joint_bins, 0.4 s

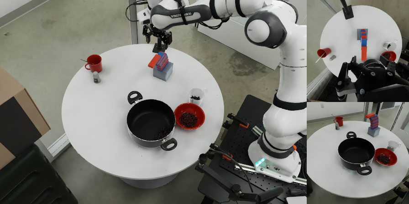R joints -35 33 26 -89 -17 118 -97, 671 -167 314, 0 0 -100, -100 -6 0, 88. Camera 170 679 1243, 30 -48 -82, -85 -53 1

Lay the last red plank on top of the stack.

128 128 129 128 127 128 128 255
